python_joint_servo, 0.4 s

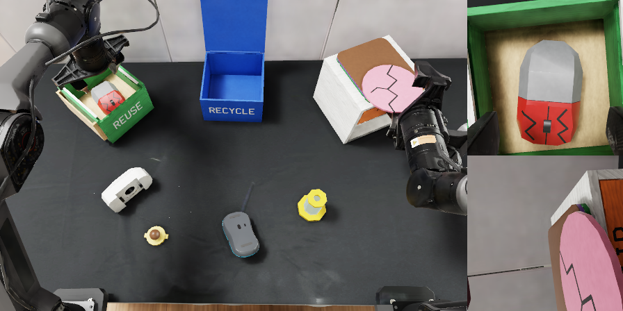R joints 5 93 -23 16 -57 82, 396 -321 183, 97 -13 -19, -19 3 -98, 100. L joints -7 124 -106 16 66 -57, 484 309 134, 21 24 -95, 71 -71 -2, 67. Camera -1 -5 718, 44 3 -90, 0 -100 -3
right.servo_j([0.093, 1.625, -0.396, 0.277, -0.988, 1.436])
right.gripper.move(0.100)
left.servo_j([-0.129, 2.167, -1.843, 0.286, 1.155, -0.990])
left.gripper.move(0.067)

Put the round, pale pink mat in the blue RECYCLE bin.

right.servo_j([0.099, 1.618, -0.397, 0.280, -0.996, 1.435])
